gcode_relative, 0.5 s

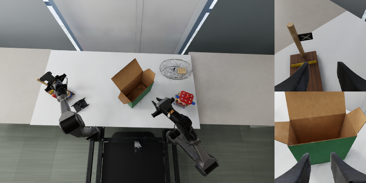R 201 -131 346, 65 54 -54, 64 -77 1, 29. L 359 598 241, 49 64 -59, 78 -62 -3, 42. Camera 0 0 1108, 32 -2 -95, 3 -100 3

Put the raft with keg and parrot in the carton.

T1 G91 G1 X-0.2 Y-0.2 Z0.1 A0.0 B0.0 C0.0 S30.4
T2 G91 G1 X-5.4 Y53.9 Z-9.9 A0.2 B-1.1 C5.1 S41.9
